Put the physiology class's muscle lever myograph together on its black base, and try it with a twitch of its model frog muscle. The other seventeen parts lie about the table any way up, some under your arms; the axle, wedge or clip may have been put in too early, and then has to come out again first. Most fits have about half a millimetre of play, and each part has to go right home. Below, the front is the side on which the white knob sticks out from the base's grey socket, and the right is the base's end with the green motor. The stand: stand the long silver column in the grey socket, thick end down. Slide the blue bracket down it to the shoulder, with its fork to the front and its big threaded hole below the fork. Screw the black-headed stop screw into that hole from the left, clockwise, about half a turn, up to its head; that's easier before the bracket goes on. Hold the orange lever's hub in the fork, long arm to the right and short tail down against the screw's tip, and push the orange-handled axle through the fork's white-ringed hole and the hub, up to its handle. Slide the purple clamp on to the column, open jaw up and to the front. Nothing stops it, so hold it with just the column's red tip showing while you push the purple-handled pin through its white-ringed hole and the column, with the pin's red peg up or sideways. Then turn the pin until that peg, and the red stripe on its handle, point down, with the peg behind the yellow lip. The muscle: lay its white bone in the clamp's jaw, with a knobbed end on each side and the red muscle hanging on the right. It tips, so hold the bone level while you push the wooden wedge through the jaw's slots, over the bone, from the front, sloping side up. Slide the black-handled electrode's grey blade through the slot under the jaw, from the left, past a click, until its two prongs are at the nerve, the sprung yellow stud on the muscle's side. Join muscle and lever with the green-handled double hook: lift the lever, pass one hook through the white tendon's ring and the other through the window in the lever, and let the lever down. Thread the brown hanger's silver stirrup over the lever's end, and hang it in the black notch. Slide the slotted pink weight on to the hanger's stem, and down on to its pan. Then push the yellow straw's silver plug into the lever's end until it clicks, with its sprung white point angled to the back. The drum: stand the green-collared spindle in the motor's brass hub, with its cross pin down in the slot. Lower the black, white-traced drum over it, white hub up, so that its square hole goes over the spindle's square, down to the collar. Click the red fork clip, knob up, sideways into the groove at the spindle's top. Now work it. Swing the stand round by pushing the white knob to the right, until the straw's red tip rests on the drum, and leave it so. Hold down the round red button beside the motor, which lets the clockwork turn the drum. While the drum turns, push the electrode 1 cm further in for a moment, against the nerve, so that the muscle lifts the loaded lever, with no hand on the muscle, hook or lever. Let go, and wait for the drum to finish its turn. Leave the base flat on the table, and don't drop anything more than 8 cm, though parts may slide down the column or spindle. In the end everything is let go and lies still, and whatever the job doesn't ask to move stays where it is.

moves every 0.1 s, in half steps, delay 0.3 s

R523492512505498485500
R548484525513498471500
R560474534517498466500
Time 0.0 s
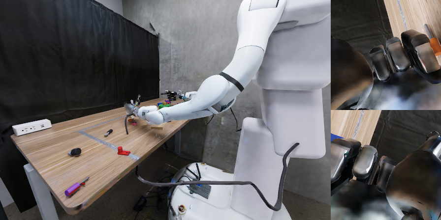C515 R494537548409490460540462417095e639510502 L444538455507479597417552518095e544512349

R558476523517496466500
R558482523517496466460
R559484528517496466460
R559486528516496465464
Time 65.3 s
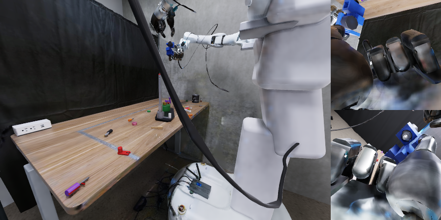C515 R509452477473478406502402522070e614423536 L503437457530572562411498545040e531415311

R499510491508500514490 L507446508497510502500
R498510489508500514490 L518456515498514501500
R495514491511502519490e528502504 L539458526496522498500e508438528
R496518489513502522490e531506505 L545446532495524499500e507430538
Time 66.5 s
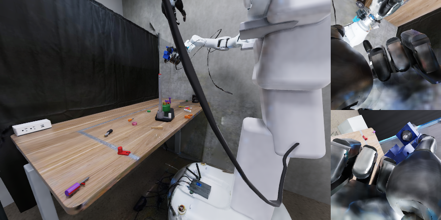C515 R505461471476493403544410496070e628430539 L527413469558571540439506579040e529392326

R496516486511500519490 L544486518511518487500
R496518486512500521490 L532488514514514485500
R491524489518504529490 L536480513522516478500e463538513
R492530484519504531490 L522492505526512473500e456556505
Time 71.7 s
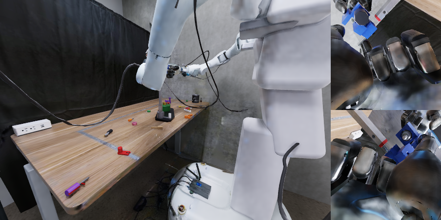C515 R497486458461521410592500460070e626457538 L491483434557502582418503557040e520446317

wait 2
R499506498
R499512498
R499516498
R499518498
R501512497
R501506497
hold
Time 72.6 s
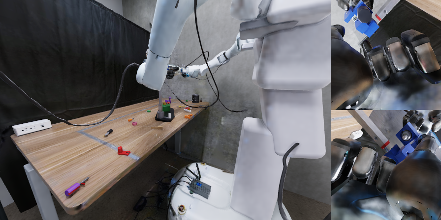C515 R497488458460521411592501460070e626458537 L491483434557502582418503557040e520446317

hold
hold
R502502499
R503504498501500497490
R502504499
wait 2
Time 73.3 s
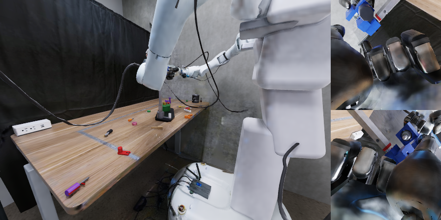C515 R497489458461521411591500460070e625458537 L491483434557502582418503557040e520446317

hold
R502504499
R502510499
R500514500
R500514500
R500512500
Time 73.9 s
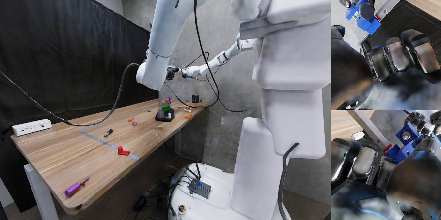C515 R497490458461522411592500460070e625458537 L491483434557502582418503557040e520446317

R500512500
R500514500
R500514500
R500508500
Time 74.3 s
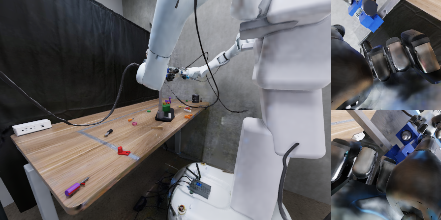C515 R497492458461522411592500460069e625459537 L491483434557502582418503557040e520446317

hold
hold
hold
R500504500
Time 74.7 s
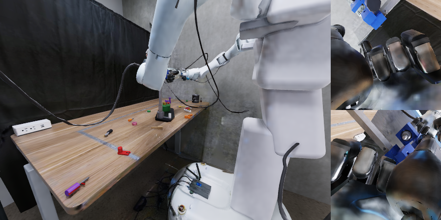C515 R497494458461522411592499460069e625460537 L491483434557502582418503557040e520446317

R500510500
R500512500
R500514500
R500512500
R500512500
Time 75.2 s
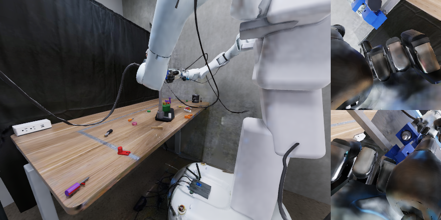C515 R497495458461522411592500460069e624461537 L491483434557502582418503557040e520446317

R500512500
R500512500
R500508500
hold
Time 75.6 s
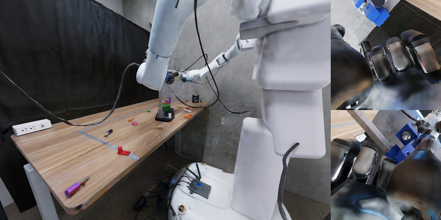C515 R497497458461522411592500460069e624462536 L491483434557502582418503557040e520446317

hold
hold
R500502500
R500504500
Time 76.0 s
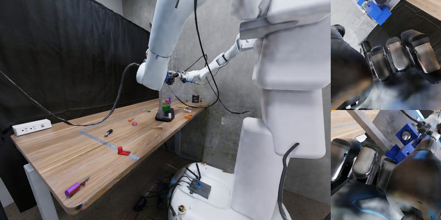C515 R497498458461522411592500460069e623462536 L491483434557502582418503557040e520446317

R500508500
R500510500
R500514500
R500516500
R501510502
R501510502
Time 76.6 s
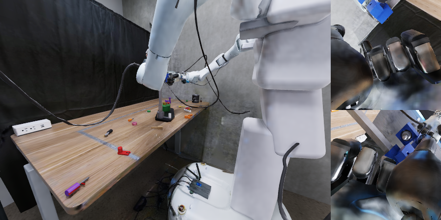C515 R497500458461521411592500460069e623463536 L491483434557502582418503557040e520446317

R500512500
R500514500
R500514500
R500514500
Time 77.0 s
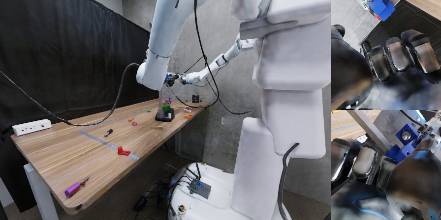C515 R497502458461522411592500460069e622464535 L491483434557502582418503557040e520446317

R500514500
R500516500
R500516500
R500514500
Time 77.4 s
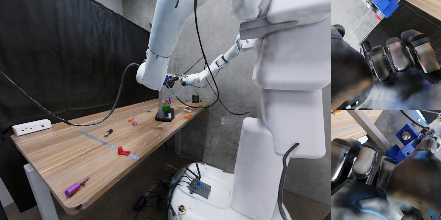C515 R497504458461522411592500460069e622465535 L491483434557502582418503557040e520446317

R500514500
R500514500
R501514502
R501514502
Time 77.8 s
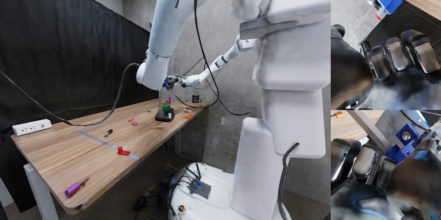C515 R497507458461521411592500460069e621467535 L491483434557502582418503557040e520446317

R500516500
R500514500
R500514500
R500514500
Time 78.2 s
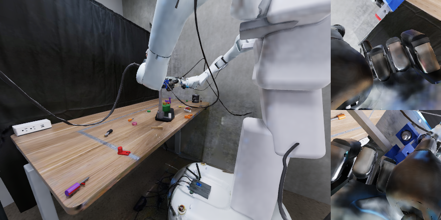C515 R497510458461521411592500460069e621468534 L491483434557502582418503557040e520446317

R500514500
R500516500
R500516500
R500514500
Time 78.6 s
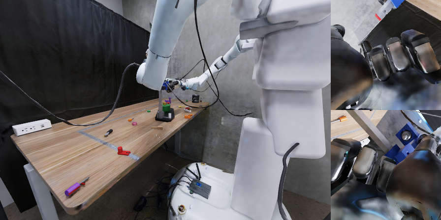C515 R497512458461522411592500460069e620469533 L491483434557502582418503557040e520446317

R500514500
R500514500
R500514500
R501514502
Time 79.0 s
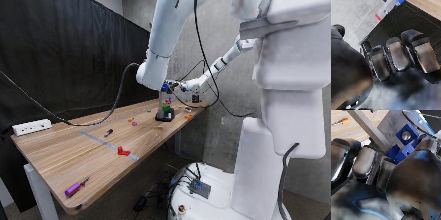C515 R497515458461521411592500460069e619471533 L491483434557502582418503557040e520446317

R500516500
R500516500
R500514500
R501514502
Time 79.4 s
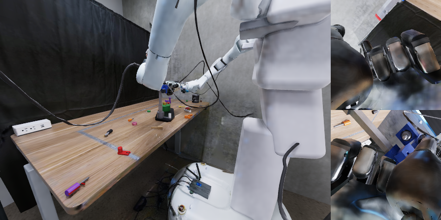C515 R497518458461521411591500460069e618472532 L491483434557502582418503557040e520446317

R500514500
R500516500
R500514500e503516493
R500514500e503516493
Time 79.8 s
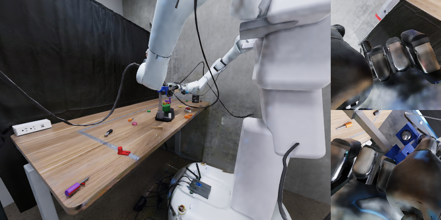C515 R497520458461522411591500460069e618474531 L491483434557502582418503557040e520446317

R500514500
R498514501
R500512500
R498512501
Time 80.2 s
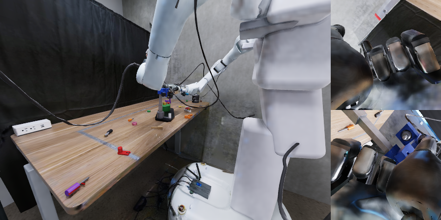C515 R497523458461522411591499460069e618476530 L491483434557502582418503557040e520446317

R498512501
R498512501
R499512503
R498514501
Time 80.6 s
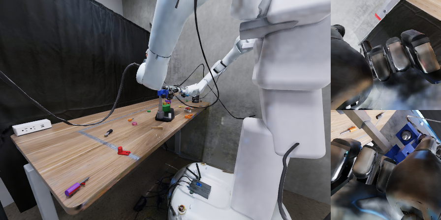C515 R497526458461522411592499460069e617478529 L491483434557502582418503557040e520446317

R500512500
R500512500
R498512501
R498512501
